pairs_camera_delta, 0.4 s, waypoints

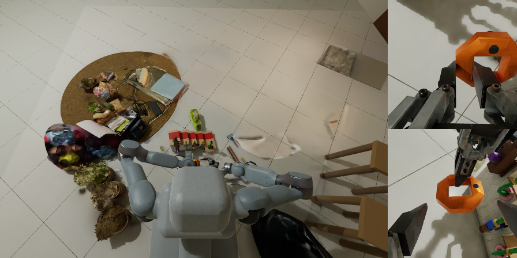R 58 277 1218, -82 1 57, -6 -100 -7, 81. L -10 281 1247, 10 19 98, 99 -6 -9, 18. Camera 1453, 2 -41 -91

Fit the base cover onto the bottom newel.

R: position x=-36 y=+1 z=+27 grip=+1 | L: position x=+1 y=+0 z=+0 rotation rx=+0.0 ry=+0.1 rz=+0.0 grip=-18
